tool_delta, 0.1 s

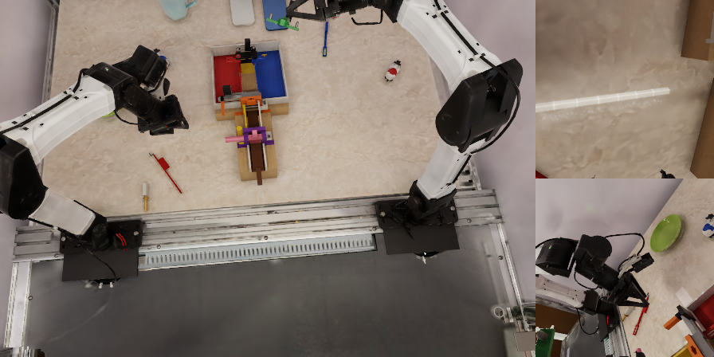R 48 599 526, -96 25 -9, 16 80 58, 13. L -228 823 372, 32 95 3, 93 -32 17, 40. Camera 912, 0 96 28, 100 0 0

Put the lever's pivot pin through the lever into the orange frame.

R500500500500500500488 L474471489511490500501
